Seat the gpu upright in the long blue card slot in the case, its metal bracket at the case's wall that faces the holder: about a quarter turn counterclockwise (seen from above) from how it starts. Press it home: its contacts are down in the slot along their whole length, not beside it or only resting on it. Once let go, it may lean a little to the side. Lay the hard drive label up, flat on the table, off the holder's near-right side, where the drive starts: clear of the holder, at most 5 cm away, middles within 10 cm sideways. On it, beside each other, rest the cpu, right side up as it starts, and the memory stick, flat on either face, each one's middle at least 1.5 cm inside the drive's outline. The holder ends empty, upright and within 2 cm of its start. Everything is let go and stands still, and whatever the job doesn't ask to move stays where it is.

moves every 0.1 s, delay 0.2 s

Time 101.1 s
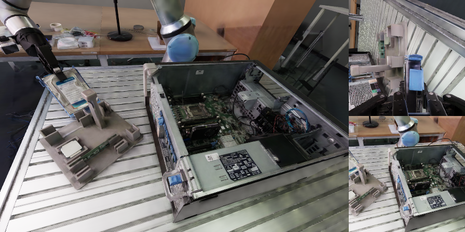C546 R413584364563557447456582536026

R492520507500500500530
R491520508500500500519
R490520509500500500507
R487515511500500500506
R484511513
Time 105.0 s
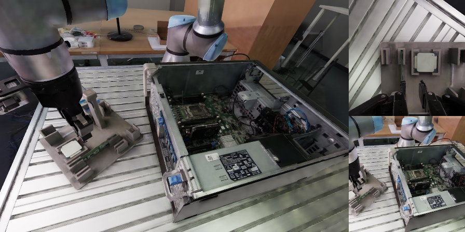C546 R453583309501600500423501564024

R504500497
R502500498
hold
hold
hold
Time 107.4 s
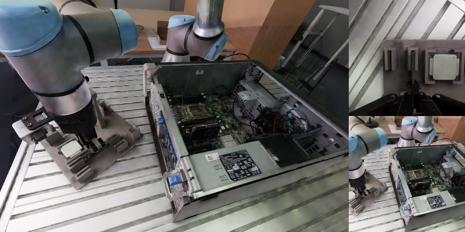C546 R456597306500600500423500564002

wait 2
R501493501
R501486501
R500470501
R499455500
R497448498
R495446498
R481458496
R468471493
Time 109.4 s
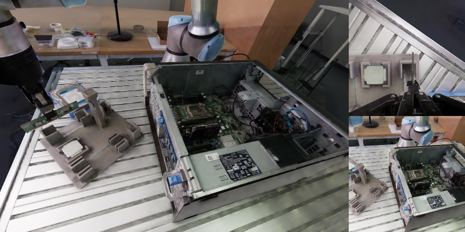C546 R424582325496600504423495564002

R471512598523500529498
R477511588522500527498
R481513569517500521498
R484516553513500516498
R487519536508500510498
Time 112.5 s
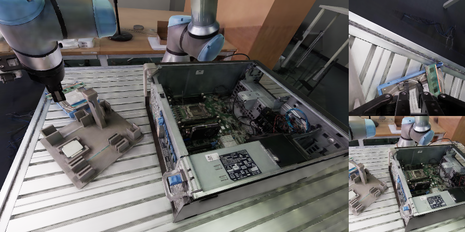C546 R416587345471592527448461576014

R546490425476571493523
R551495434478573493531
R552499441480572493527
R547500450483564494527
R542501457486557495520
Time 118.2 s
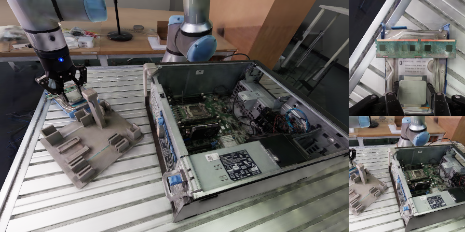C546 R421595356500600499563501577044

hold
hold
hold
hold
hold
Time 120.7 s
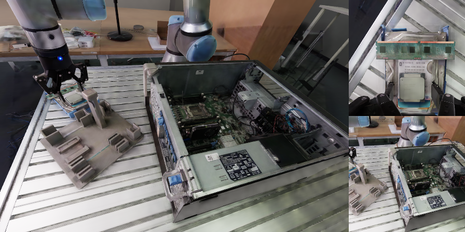C546 R421593357500600499563501577062

R501430500500500500520
R501432500500500500517
R501445501500500500515
R501457501501500499510
R500472501501500499506
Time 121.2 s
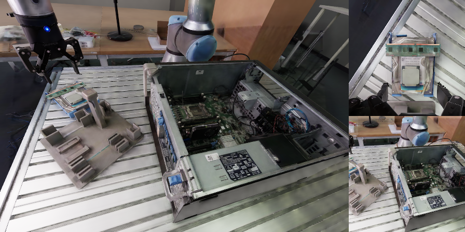C546 R421574357500600499563501577080

R500483500
R500491500
R500496500
hold
hold
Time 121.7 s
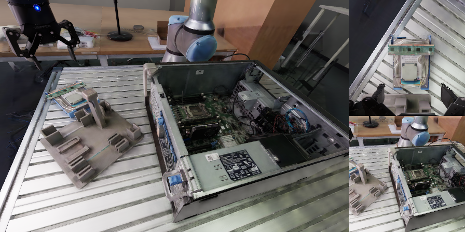C546 R421566357500600500563500577088

hold
hold
hold
hold
hold
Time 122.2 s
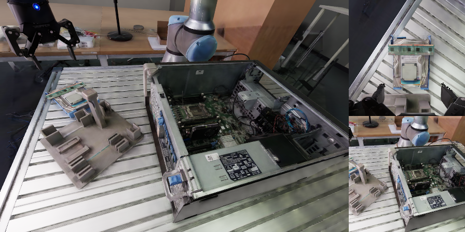C546 R421565357501600500563499577088

hold
hold
hold
hold
hold
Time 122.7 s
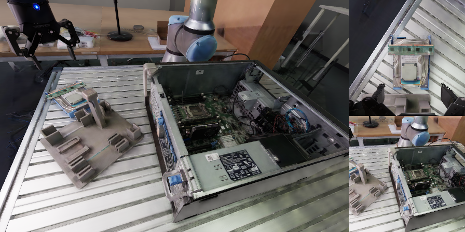C546 R421565357501600500563499577088

hold
hold
hold
hold
hold
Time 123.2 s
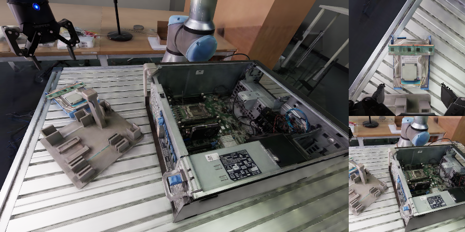C546 R421565357500600500563500577088

done
